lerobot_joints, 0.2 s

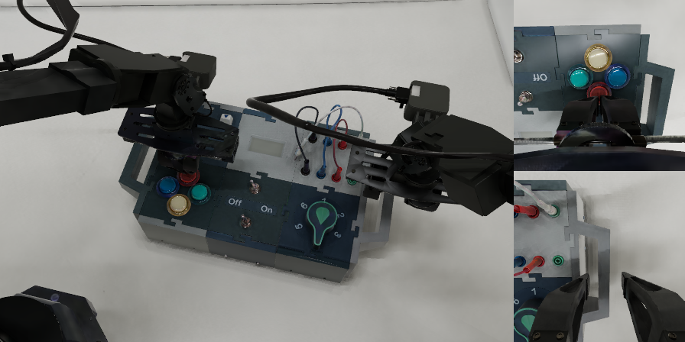R joints 36 6 34 -13 42 48, 302 -112 113, 20 -2 -98, -5 -100 1, 33. L joints -21 6 36 0 47 -20, 293 179 103, 1 0 -100, 5 100 0, 0. Camera -18 16 741, 45 9 -89, 20 -98 0
{"right_j1.pos": 35.5, "right_j2.pos": 6.2, "right_j3.pos": 33.8, "right_j4.pos": -13.1, "right_j5.pos": 42.0, "right_j6.pos": 48.0, "right_grip.pos": 49, "left_j1.pos": -21.3, "left_j2.pos": 5.5, "left_j3.pos": 36.0, "left_j4.pos": 0.0, "left_j5.pos": 47.2, "left_j6.pos": -19.7, "left_grip.pos": 0}

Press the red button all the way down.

{"right_j1.pos": 35.5, "right_j2.pos": 6.4, "right_j3.pos": 33.7, "right_j4.pos": -13.1, "right_j5.pos": 42.0, "right_j6.pos": 48.1, "right_grip.pos": 47, "left_j1.pos": -22.0, "left_j2.pos": 5.6, "left_j3.pos": 35.5, "left_j4.pos": 0.0, "left_j5.pos": 48.0, "left_j6.pos": -20.4, "left_grip.pos": 0}
